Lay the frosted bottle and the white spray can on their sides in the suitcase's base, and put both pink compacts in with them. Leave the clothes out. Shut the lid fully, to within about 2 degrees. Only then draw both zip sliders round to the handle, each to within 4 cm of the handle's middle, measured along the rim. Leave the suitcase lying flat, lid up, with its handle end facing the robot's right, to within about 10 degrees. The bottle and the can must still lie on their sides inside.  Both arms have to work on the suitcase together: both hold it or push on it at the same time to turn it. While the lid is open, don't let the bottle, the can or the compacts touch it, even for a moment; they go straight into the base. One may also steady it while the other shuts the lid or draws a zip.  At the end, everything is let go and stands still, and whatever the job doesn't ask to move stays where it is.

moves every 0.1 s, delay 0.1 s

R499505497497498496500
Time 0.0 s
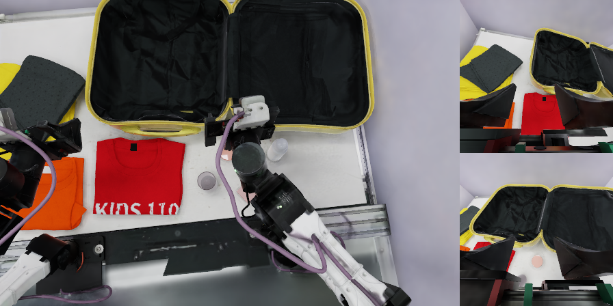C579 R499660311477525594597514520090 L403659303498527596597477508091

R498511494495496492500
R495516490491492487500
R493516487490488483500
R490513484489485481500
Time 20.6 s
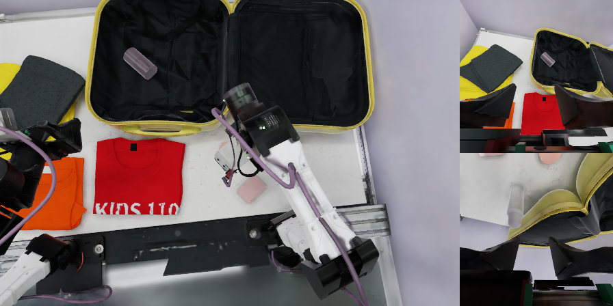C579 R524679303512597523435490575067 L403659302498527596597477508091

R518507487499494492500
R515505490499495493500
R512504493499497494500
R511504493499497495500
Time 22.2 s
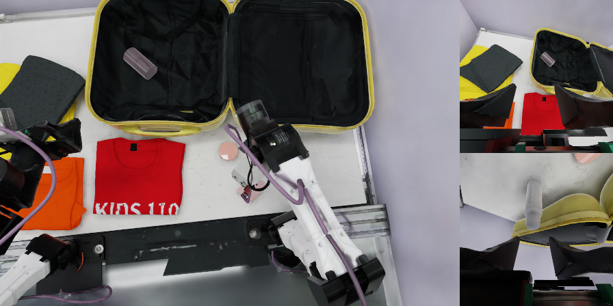C579 R533682297521595522427500569067 L403659302498527596597477508091

hold
hold
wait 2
R499505506505501499500
R499511513510502498500
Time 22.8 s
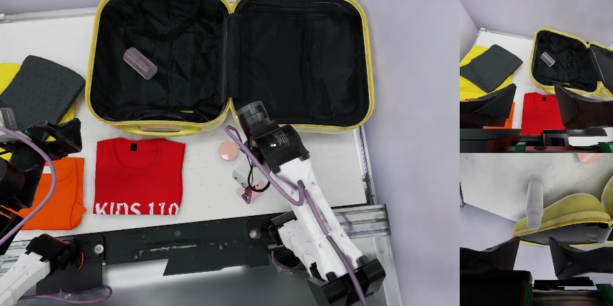C579 R533682297522595523427500569067 L403659302498527596597477508091

R499523515514502495500
R498530517518502494500
R497532513516501494500
R497527510514501495500
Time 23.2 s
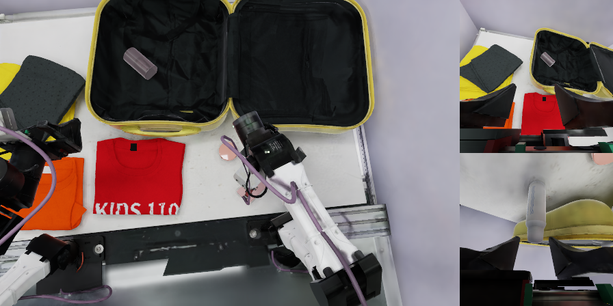C579 R535692297528592528427502568067 L403659302498527596597477508091

R497519509511502497500
R496513509510501498500
R497511507508501499500
R497511506506501499500
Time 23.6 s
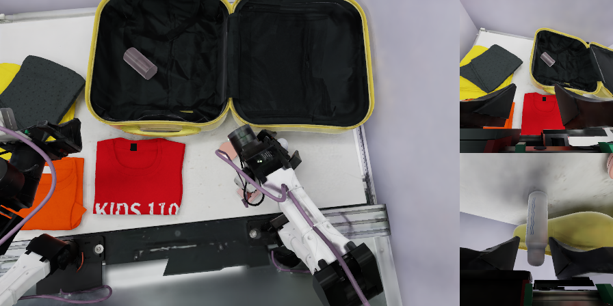C579 R535700297533588534427501568067 L403659302498527596597477508091

R497510504504501500500
R497508504503501500500
R497508504
R497506503
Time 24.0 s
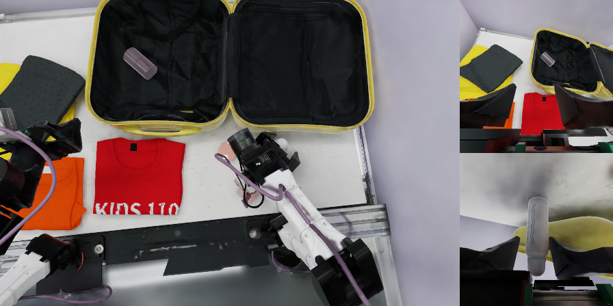C579 R536704297534587535427501568067 L403659302498527596597477508091

R497507503
R496507503
R496507503
R496507501
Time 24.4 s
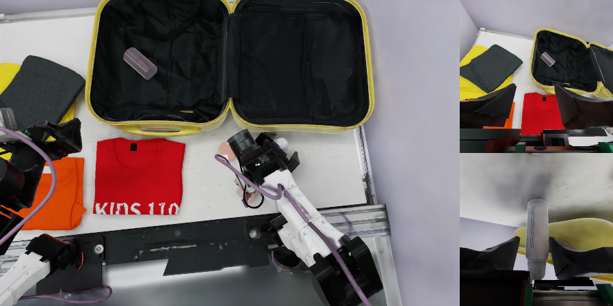C579 R536705297535586537427500569067 L403659302498527596597477508091

R497506500
R497506499499500500463
R497506499499500501463
R497505499499500501473
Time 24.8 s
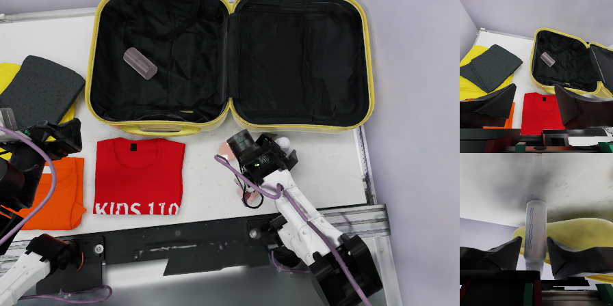C579 R536706298535586537427500569050 L403659302498527596597477508091

R496504499499500501489
R497504498499500501489
R497504499499500501489
R498504499
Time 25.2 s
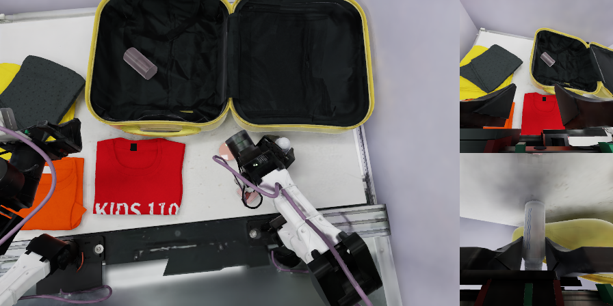C579 R536706298536585538427500569042 L403659302498527596597477508091

R498504499
R498504499
R498504499
R498504499
R498504499
R498504499
R498504498
R497504499
R498504499
R498504499
R498504498
R498504498
R499499492496501501490
R501494486494501500490
R496481482494502501490
